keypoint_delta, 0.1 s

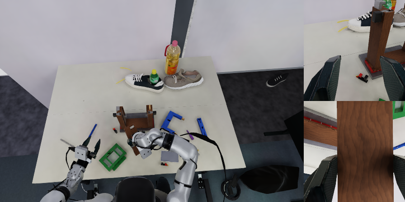R -83 862 252, -31 89 32, -82 -8 -57, 56. L -270 833 234, 28 13 95, 96 2 -29, 44. Camera 1035, 0 88 47, 100 -1 0

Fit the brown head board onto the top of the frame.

R512494500456486494527497534 L523512500528491484524504499
